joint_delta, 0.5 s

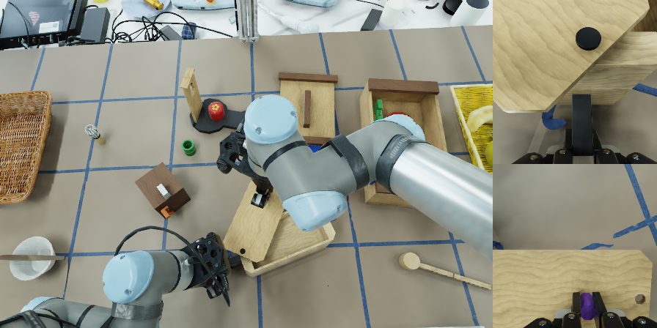R joints 115 -77 110 -124 -91 -41, 419 -28 125, 0 0 -100, 91 -41 0, 15. L joints -101 -98 -157 -1 67 57, 271 79 21, 15 -43 -89, -94 -33 0, 17. Camera 174 -3 817, 41 3 -91, -3 -100 -4

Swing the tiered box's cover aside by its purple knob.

R526536451514500391485 L500500500500500500483
